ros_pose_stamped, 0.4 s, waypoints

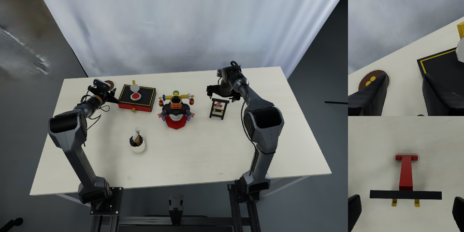R 417 -254 147, 20 -5 -98, -26 -97 0, 99. L 524 310 132, 88 -24 -41, -37 -88 -29, 37. Camera -161 4 934, 53 -2 -85, -5 -100 -1
right_pose: {position: {x: 0.4172, y: -0.2540, z: 0.1475}, orientation: {x: 0.986, y: -0.129, z: 0.102, w: 0.013}}
right_gripper: {position: 0.0994}
left_pose: {position: {x: 0.5236, y: 0.3099, z: 0.1319}, orientation: {x: -0.804, y: 0.242, z: -0.543, w: 0.015}}
left_gripper: {position: 0.0368}

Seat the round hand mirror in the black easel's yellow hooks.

right_pose: {position: {x: 0.4172, y: -0.2541, z: 0.1475}, orientation: {x: 0.986, y: -0.129, z: 0.102, w: 0.013}}
right_gripper: {position: 0.0998}
left_pose: {position: {x: 0.5453, y: 0.3965, z: 0.0425}, orientation: {x: -0.866, y: 0.057, z: -0.496, w: -0.032}}
left_gripper: {position: 0.0416}
